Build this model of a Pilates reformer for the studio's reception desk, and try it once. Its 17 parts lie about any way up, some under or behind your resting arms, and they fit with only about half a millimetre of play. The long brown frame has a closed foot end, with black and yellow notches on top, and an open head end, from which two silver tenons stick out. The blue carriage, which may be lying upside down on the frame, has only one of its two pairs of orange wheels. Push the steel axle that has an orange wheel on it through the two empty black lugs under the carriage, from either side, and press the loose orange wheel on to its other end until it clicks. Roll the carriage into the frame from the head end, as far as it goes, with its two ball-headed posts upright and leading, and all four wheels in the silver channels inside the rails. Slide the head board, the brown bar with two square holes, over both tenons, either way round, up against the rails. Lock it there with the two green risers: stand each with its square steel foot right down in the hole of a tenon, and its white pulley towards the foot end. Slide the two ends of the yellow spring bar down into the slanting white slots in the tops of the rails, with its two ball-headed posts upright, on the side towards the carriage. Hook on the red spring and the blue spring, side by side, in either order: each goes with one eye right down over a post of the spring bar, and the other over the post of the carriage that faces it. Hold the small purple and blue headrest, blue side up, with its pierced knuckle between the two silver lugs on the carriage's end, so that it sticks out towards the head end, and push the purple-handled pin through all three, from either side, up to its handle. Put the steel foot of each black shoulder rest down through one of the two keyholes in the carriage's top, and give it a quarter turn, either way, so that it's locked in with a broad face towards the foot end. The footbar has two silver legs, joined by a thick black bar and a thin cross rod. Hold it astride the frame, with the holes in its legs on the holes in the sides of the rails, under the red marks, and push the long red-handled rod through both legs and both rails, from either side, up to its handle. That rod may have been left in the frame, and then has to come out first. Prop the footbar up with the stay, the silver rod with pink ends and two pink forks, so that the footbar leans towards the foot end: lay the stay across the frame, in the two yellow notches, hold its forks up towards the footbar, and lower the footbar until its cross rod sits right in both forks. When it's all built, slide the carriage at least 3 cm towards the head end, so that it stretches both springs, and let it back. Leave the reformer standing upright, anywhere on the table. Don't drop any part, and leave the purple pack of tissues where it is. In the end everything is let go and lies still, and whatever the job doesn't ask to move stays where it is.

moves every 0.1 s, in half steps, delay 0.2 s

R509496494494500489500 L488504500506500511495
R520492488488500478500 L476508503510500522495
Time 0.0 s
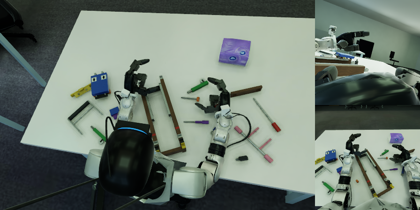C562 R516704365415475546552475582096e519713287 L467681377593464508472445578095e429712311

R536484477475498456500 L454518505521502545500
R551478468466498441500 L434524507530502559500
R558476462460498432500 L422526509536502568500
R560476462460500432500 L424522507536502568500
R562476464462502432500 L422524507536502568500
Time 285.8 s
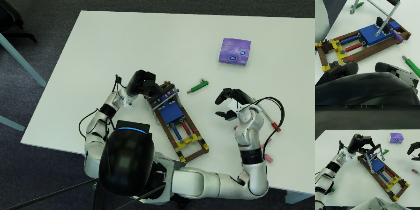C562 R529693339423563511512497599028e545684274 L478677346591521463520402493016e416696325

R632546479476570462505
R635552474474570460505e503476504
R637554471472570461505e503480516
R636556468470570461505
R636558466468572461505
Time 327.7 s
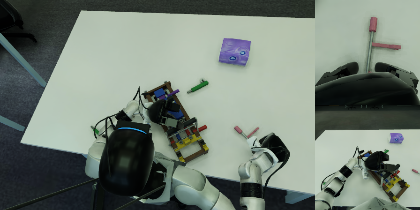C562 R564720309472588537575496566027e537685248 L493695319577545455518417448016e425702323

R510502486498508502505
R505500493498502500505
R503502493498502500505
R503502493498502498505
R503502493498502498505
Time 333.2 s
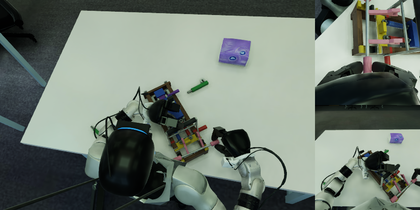C562 R522709314440578521465452580013e530693244 L493695319577545455518417448016e425702323

R492494502505498505491
R494490503505498505491
R494490503505498505491
R494490503505498505491
R496490503505500505491
R496492503
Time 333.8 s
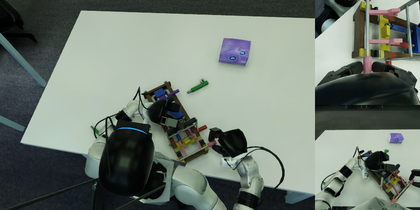C562 R521710314440577519462451579013e531694245 L493695319577545455518417448016e425702323

R498496502
hold
hold
hold
hold
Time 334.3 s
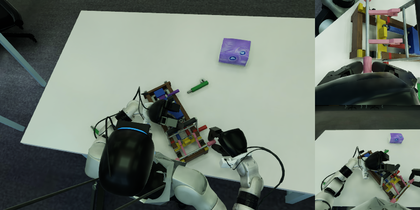C562 R520709314438576521463449578013e531695245 L493695319577545455518417448016e425702323

hold
R500502502
R500504502
R502506502500498500491
R502508500
R502510500
R500510498
R502512498
R502510498
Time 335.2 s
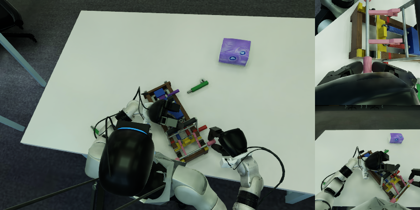C562 R520710314437575521464448577013e531695246 L493695319577545455518417448016e425702323

R502510500
R500510500
R500512500
R502512500
R502512500
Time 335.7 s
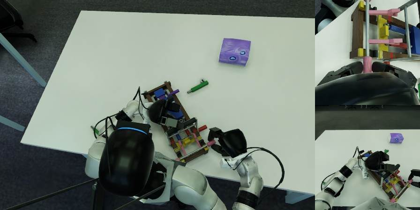C562 R520712314437575521464448577013e530696246 L493695319577545455518417448016e425702323

R502510498
R500508498
R500506498
R500506500
R500504500
